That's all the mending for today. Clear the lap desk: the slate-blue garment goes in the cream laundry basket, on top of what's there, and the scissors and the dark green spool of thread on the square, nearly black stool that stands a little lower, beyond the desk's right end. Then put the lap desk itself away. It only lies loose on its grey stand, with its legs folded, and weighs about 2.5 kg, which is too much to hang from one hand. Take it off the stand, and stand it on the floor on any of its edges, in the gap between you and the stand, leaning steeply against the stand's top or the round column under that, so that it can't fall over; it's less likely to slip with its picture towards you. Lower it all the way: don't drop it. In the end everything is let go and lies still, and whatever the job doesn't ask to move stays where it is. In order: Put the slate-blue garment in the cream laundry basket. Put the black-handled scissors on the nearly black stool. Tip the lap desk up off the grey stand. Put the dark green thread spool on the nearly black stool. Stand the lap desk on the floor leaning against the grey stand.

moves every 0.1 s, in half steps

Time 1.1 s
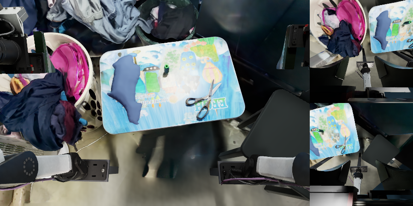C570 R589625321503589546600499495087 L410625323502589546600498498087

R485520509495508507500 L515520517495500497500
R473542517492516514500 L531540533489502496500
R462556525489520518500 L539556546487502494500
R457560532490526520500 L542566551485500495500
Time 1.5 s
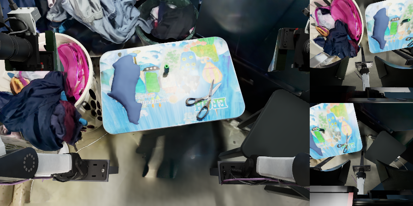C570 R585631322500592540599504490087 L415630327506591541600496495087

R456558537493530520500 L542566551485496495500
R456558535493532518500 L543560547489496496500
R453560531493534518500 L546562542489496496500
R453560531493534516500 L550566538487496498500
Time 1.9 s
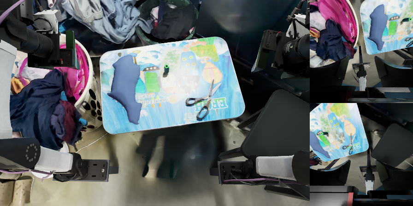C570 R578641324496594534597512478087 L423640333509594534600493494087

R456562528490534514500 L549564536487496498500
R456564525490536512500 L551568531488496500500
R455566521490538512500 L552572527486494501500
R454566515490536510500 L551570523486494501500
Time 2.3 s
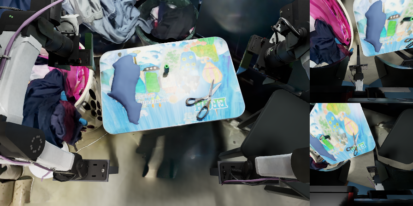C570 R571650326494596528592516465087 L430649336510596527599492493087

R454566513490538510500 L552570519486494503500
R453570511487538508500 L552574515486494503500
R454570506487538506500 L551572511488496502500
R454572503487538505494 L552574507489496504500
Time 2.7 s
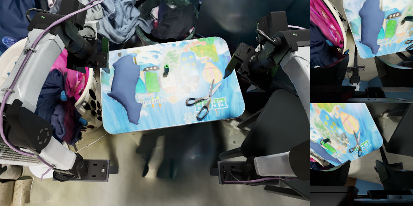C570 R563661325493598520585517450087 L439659339509597520599492493087

R453574499489538504494 L552574505489496504500
R455574496489538504500 L551574503487496505500
R454576494488538502500 L551576501487494506500
R456578492490536500500 L548578497489494506500
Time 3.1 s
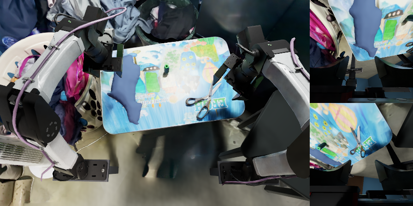C570 R555673323493599513576514437082 L449670339508599515599493492087

R458574492490534500500 L544574494489494506500
R471554495494528499500 L530556496493494505500
R474544503498520498500 L525548502495494505500
R477538506499514496500 L519544503497494505500
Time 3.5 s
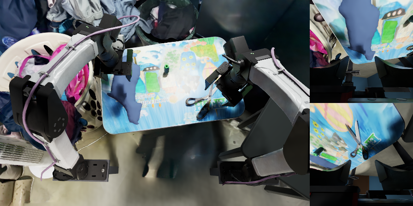C570 R549683321494599510568511427082 L456679339507599512600494493087

R476540502499510496500 L519544503495496505500
R482538499499508496500 L516544499495496505500
R487532498499508496500 L512540498495496505500
R490526500499506496500 L507532497495496505500
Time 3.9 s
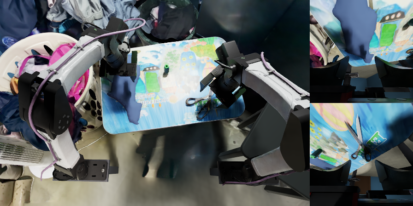C570 R545687321494599510566512426082 L459683340507599512600494494087

R492524499499506496500 L507530497495498505500
R491524498497504494500 L505530495495498505500
R493524495497504494500 L507530495494498503500
R493524495497504494500 L505530495494498503500
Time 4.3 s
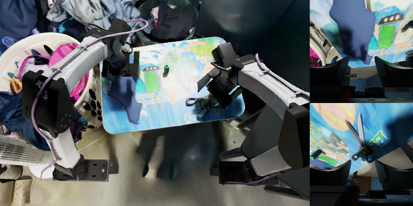C570 R543690321494599510566512426082 L460685341507599513600494494087

R497520494497504494500 L502526491495498505500
R501514494497504494500 L500524490493498505500
R505512495497504494500 L498520488493498505500
R505510493497502494500 L496518489493498505500
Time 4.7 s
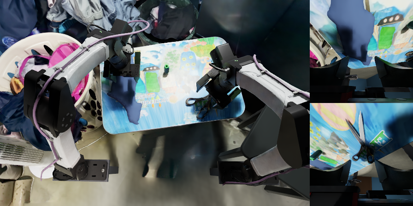C570 R542690321494599511565512425082 L461686341507599513600494494087

R505510493495502495500 L494516489493498505500
R505510493495502495500 L494516491493498505500
R504510491495502495500 L496514491494498503500
R503506493 L496510491
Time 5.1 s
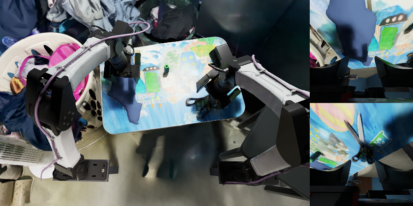C570 R543692321495599510565511425082 L461688341506599511600495495087

R503502495 L499502492
R503502495 L499498496
R503502495
R501502496
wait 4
R502512498496500499500 L500516500496500503500
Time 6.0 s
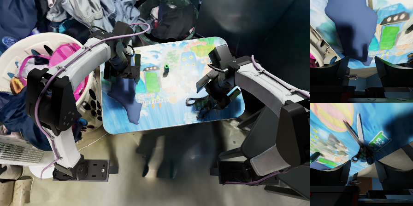C570 R543692321496599510565510424082 L461689340505599510600495495087

R502526498491500498500 L500534500491500504500
R502524498491500498500 L500534500491500504500
R500522500491500498500 L500540500491500504500
R499516504494500499500 L501534504493500503500
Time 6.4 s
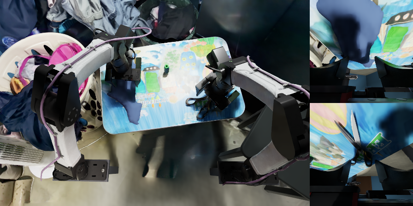C570 R543696319498600504565504424082 L460694339503600505600497495087

R497516507 L503530507494500503500
R498508511498500500500 L503524507
R496504513500500500500 L506524509496500501500
R496508513498500500500 L507526507494500501500
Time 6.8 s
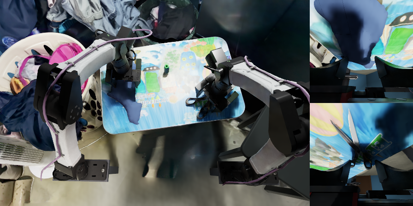C570 R543699319499600501565501424082 L460696339500600503600500495087

R496512511 L507532507494500501500
R498514509496500499500 L509534506494500499500
R496508513 L509528506494500499500
R495506515500500500500 L510524508
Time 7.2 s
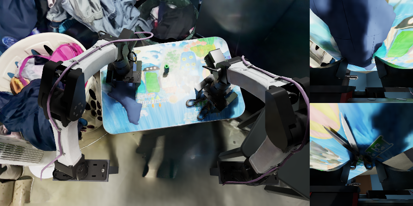C570 R544701319500600498565498424081 L459699339499600500600501495087

R496506513500500500460 L510520508495500497460
R498506511500500500460 L512520508497500496460
R501504506498500498460 L509522506495502497460
R501504504498500498460 L506528499494502499460
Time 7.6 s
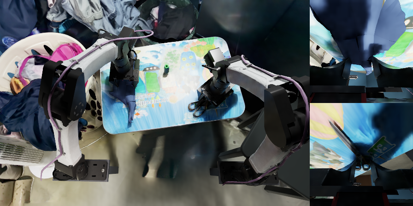C570 R543701320499600498565499424047 L460698340499600501600501496065

R501504504498500498460 L506528499494502499460
R501504504498500498460 L506528499494502499460
R501504504 L506528501
R501504504 L506528501
R501504504 L506528501
R501504504 L506528501
R501504504 L506528501
R501504504 L506528501
R501504504 L506528501
R501504504 L506528501
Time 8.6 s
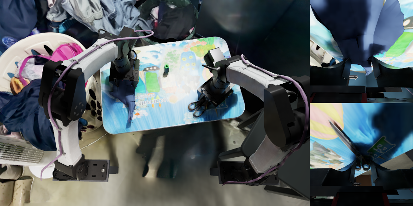C570 R543701320500600498565499424047 L460698340499600501600501496065

R501504504 L506528501
R501504504 L506528501
R503472504 L504496501
R505438503 L504462501
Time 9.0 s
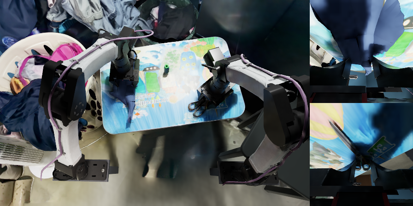C570 R543701320500600497565498424047 L460698340499600501600501496065

R518418501 L494432503500500498490
R532408498 L484410501501498496460
R545418490 L471410499505496495460
R555428488 L461402499507496495475
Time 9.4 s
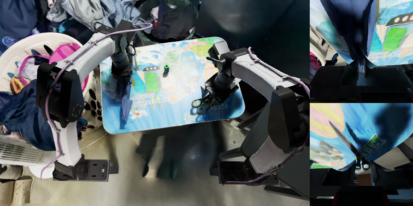C570 R547693320501600495563496423047 L459690341499600501600501497011

R555440490504496501490 L454384503511494494486
R541452490505494503490 L462390501511496494492
R549460489505492503490 L462388501513498494492
R558464485505492503490 L459390497513498494492
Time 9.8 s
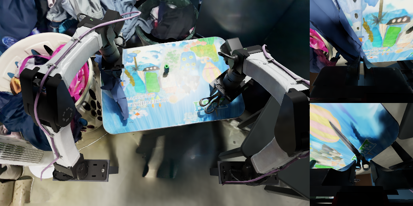C570 R554690320501600496563496422047 L453678342501600506600499501009

R570468481505494503490 L451386497513498495492
R551472480502492502490 L461404497511498496492
R553474478502492502490 L457404498513498495492
R559474479504490501490 L450406495511496496492
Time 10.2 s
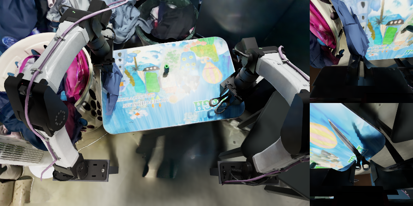C570 R563689319501600495563496422047 L448668343502599511600497504009

R563474478505492503490 L446406496513496495492
R576472480505494503490 L437400500517492495492
R578474481505490503490 L432398496517490495492
R565476480504490501490 L440410495516492497492
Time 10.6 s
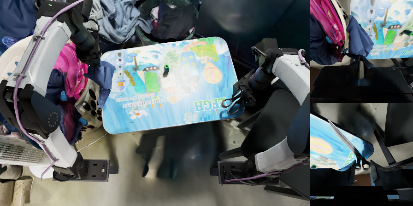C570 R576689318500600496561497421047 L438659345502598517599496511009

R567476477504490501490 L434418496516490497492
R571476477504488501490 L428424493514488497492
R565476480504490501490 L432430494514488497492
R569476479506490501490 L424432498516486499492
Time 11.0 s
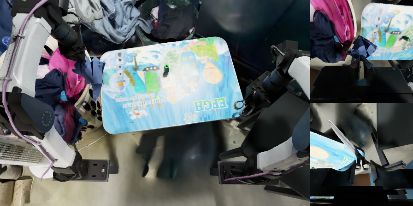C570 R587689316499600495561497421047 L427654347500598521598496520009

R566476482506488501490 L422436496518486499492
R564476484506488501490 L422438498518486499492
R572478485506490501490 L417442501518486499492
R577480488506490501490 L416446506516486501492
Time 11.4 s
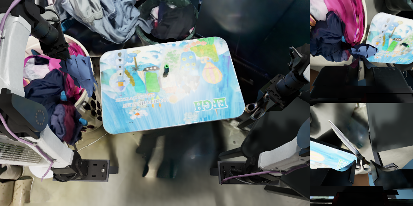C570 R597689312499600496562497421047 L414650348497597524595495531009

R572482491506490501490 L425452504514490501492
R566492486504490501490 L421464504513490502492
R563498480502490502490 L420482505506492501492
R556500483502490502490 L428490505504494501492
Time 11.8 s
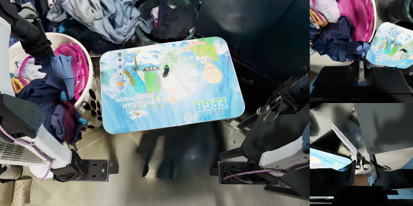C570 R607689309498600496562498422047 L403647348494596528592495538009

R558502483506490499490 L427504512502496502492
R558506485508490499490 L427516512498498500492
R555506488507492497490 L433516512498498500492
R552516484507492497490 L427520514
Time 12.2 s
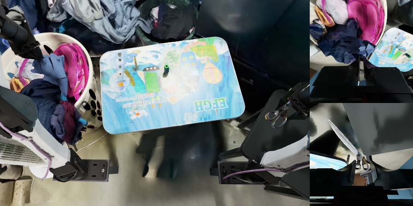C570 R614691305497600495562498422047 L391651349491597525590497543009

R549522479507492497490 L425522514500500502492
R545522477507492497490 L430520515502502502492
R539530468507492497490 L425526522503502504492
R537536467507492497490 L423532522503502504492
